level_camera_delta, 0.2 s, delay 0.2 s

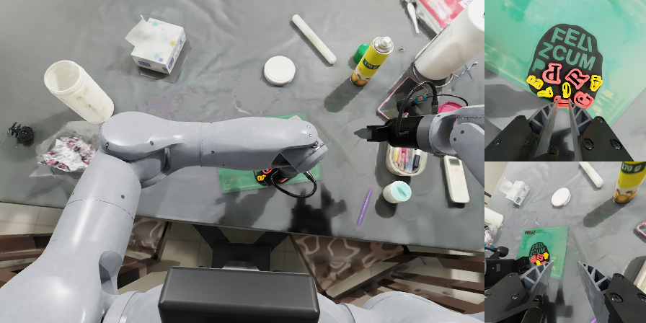R 302 664 271, -47 82 34, 88 41 24, 37. L 119 792 194, 0 100 0, 77 0 64, 17. Camera 825, 0 96 28, 100 0 0

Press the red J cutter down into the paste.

R500500500500500500499 L496513498500499501490
